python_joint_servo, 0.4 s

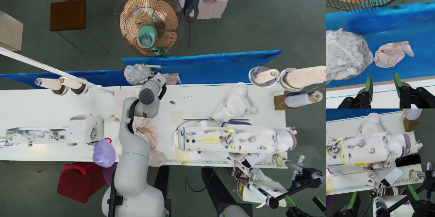R joints -4 -63 -9 -161 -4 127 -6, 347 -313 395, 49 0 -87, -1 -100 0, 88. L joints 5 61 -8 -69 15 155 -9, 863 241 48, 45 1 -89, 1 -100 -1, 45. Camera 625 113 912, 6 9 -99, 0 -100 -9
right.servo_j([-0.061, -1.108, -0.149, -2.813, -0.074, 2.216, -0.100])
right.gripper.move(0.088)
left.servo_j([0.083, 1.057, -0.137, -1.200, 0.260, 2.713, -0.155])
left.gripper.move(0.045)

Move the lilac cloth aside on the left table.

left.servo_j([0.199, 0.726, -0.169, -1.626, 0.246, 2.742, -0.120])
